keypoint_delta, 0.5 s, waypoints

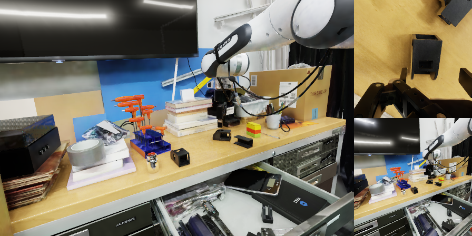R 195 232 788, -4 100 0, -39 -1 -92, 70. Camera 652, -2 23 97, 100 7 0

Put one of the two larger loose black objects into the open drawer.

R500550507511499494508501505
